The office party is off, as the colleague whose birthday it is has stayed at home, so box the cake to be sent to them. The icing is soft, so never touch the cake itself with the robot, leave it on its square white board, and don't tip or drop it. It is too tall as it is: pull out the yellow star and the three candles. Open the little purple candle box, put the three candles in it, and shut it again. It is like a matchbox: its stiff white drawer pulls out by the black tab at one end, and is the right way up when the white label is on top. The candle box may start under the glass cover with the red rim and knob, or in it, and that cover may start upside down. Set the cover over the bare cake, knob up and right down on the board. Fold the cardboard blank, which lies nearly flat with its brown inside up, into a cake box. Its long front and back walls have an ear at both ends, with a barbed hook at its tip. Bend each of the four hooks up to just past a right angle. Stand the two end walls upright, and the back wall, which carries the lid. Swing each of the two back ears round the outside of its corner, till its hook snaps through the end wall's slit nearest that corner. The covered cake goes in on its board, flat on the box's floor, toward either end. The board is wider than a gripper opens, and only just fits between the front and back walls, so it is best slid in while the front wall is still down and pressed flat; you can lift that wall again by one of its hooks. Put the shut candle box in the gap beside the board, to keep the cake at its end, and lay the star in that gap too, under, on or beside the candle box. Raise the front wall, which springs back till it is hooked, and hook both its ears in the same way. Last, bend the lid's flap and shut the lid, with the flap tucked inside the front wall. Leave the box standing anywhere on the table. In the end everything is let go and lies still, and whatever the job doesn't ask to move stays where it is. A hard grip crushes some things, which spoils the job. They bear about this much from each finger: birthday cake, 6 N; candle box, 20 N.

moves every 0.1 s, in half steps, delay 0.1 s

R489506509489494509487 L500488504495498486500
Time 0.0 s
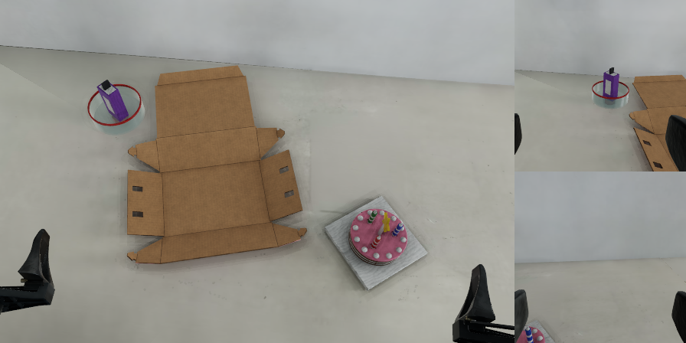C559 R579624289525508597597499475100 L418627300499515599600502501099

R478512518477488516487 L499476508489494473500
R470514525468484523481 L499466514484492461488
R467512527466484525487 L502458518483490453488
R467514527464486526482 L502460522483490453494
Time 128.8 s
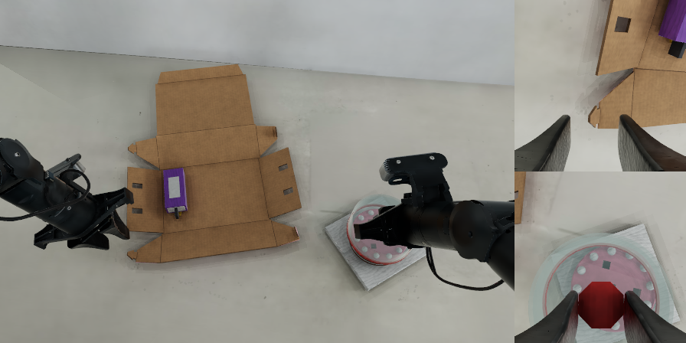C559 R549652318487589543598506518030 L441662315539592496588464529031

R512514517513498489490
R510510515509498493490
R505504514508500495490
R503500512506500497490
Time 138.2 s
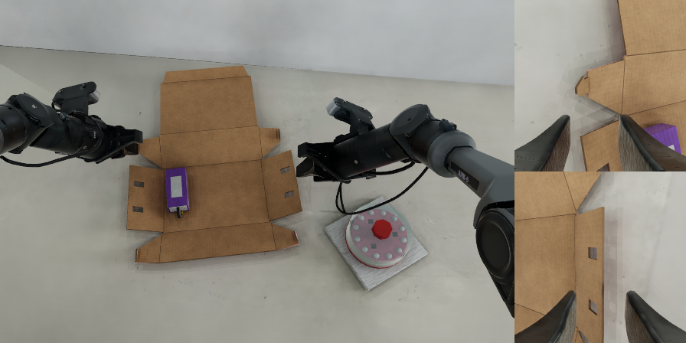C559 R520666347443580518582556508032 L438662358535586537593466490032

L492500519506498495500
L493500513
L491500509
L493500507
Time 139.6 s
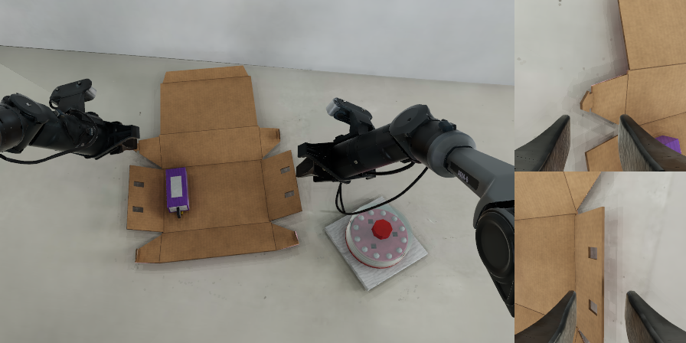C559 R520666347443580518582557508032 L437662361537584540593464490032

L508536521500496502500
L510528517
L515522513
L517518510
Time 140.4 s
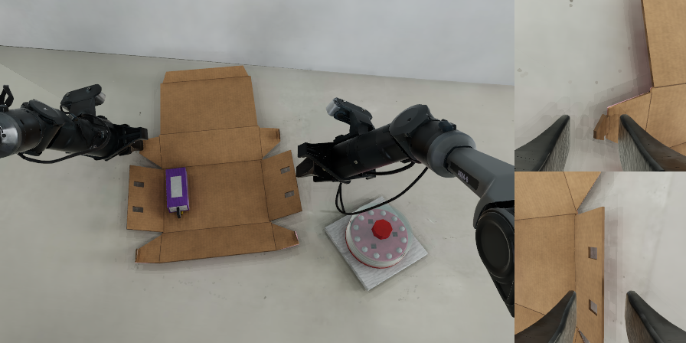C559 R520666347443580518582557508032 L437670365535584541593465493032

L510498499
L510498499
L512500497
L510500497500502498468
L506500499500500498468
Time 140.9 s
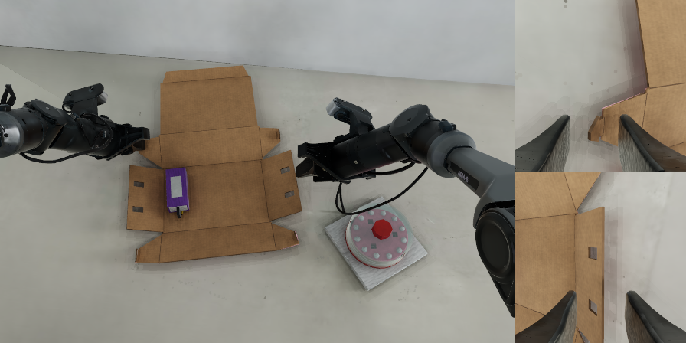C559 R520666347443580518582557508032 L438670366535584541593465492025

L502500500500500500483
hold
hold
hold
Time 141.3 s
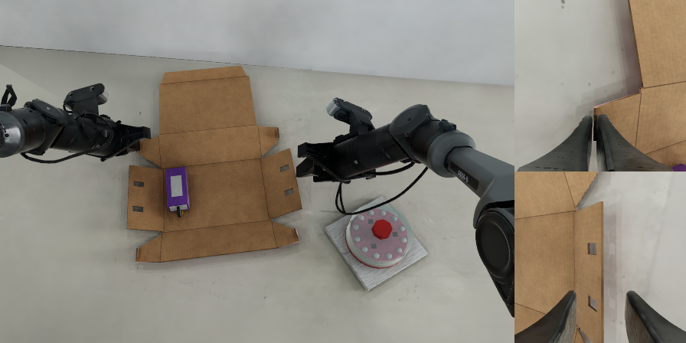C559 R520666347443580518582557508032 L439670366535584542593464493002

L502500498499494512499
L504498496497488526499
L504496498495484535499
L502496498496482539499
L498496498496482539499
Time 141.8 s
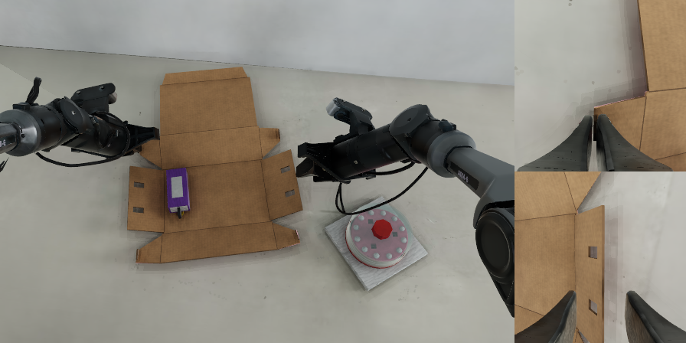C559 R520666347443580518582557508032 L439670366521589541597477499002

L496496498498480540499
L494496499496480541499
L492498499496478541499
L490500499494478543499
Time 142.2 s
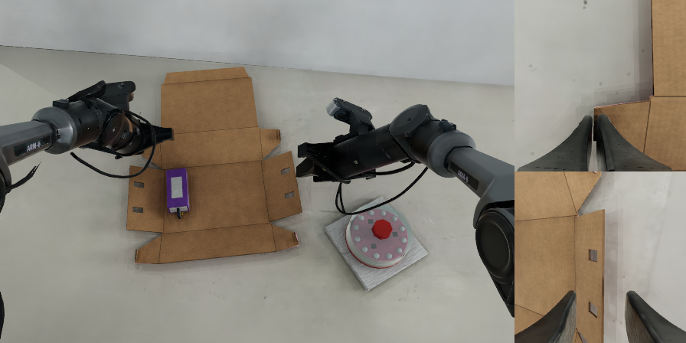C559 R520666347443580518582557508032 L440670366497591541600499508002

L490500499494478543499
L490500497494478543499
L488498497496476543499
L488498497497482528499
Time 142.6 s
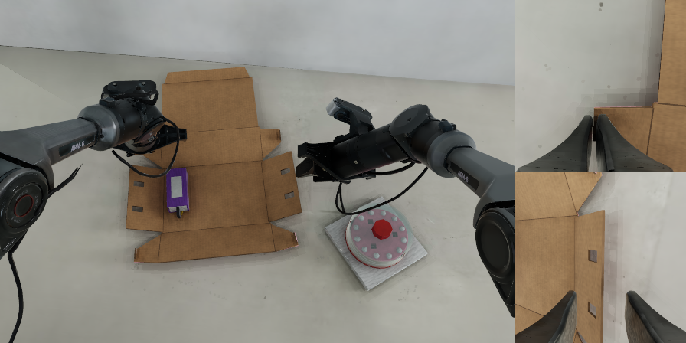C559 R520666347443580518582557508032 L441670366473589537596522518002

L487498495498490516499
L488498497499494508499
L488498497500496504499
L490498497
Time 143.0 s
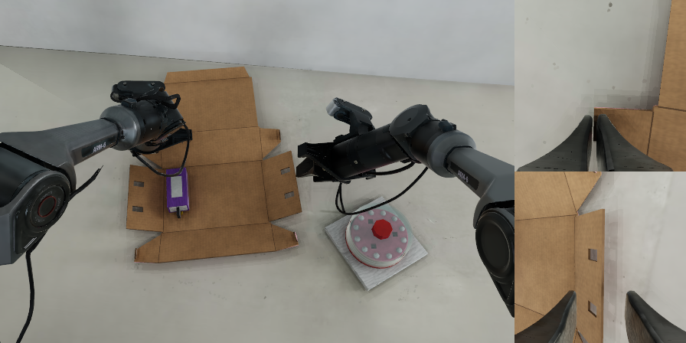C559 R520666347443580518582557508032 L442670367465587535593529521002

L490498497
L490498497
L492500497
L494500497
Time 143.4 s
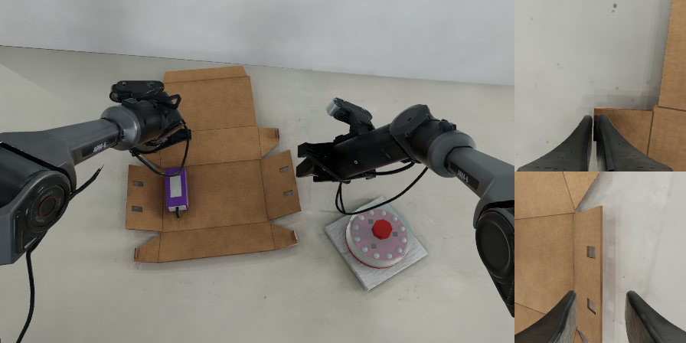C559 R520666347443580518582557508032 L441670366463586535593530523002

L496500498
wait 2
R488512501 L498500498498500502517
R476526502 L500500498498500502517
R466536503 L500500498498500500512
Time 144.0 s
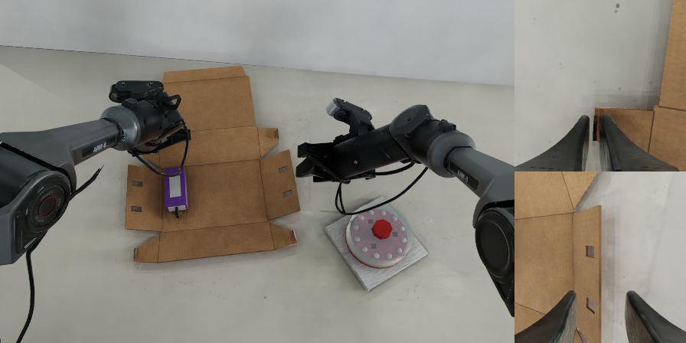C559 R519667347443580517582557508032 L440670366463586535592531523012

R460540504
R462540504
R468536503
R480524504 L513480493
